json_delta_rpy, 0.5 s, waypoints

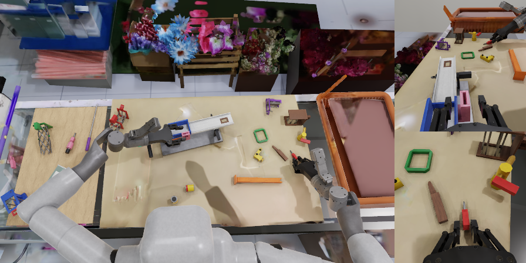R 374 -480 24, 78 22 -59, 29 -96 2, 17. L 460 15 152, 21 -94 -27, -98 -22 0, 44. Camera 41 -40 1125, 40 -1 -92, -3 -100 -1

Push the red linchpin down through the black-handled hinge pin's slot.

{"right": {"position": {"x": 9.6, "y": 2.4, "z": -8.0}, "rotation": {"roll": 0.0, "pitch": -0.1, "yaw": -0.1}, "grip": 0.23}, "left": {"position": {"x": -0.1, "y": 0.3, "z": -0.2}, "grip": 0.62}}
